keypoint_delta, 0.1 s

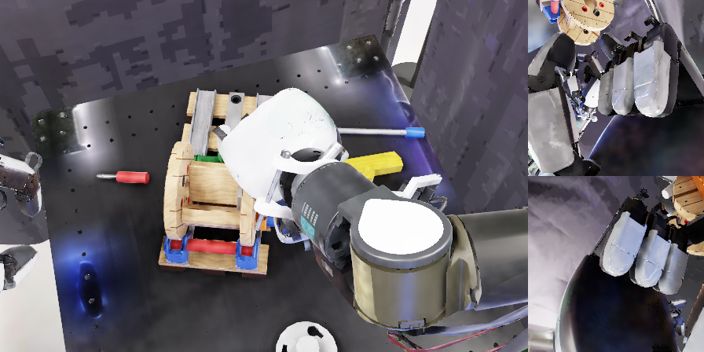R 19 549 272, -25 97 -7, 44 5 -90, 0, tips 34 82 66, 33 57 71, 25 75 6, 39 75 -6, 52 74 -22. L -213 516 234, 62 76 19, 4 -27 96, 25, tips 23 -94 69, 22 -42 71, 23 -72 9, 39 -70 -3, 56 -67 -12. Camera 698, 0 87 49, 100 0 0

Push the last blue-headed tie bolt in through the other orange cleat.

R537500510493498488498499492l500500500 L500500500500498506500502494t500501500i500499500m500500500
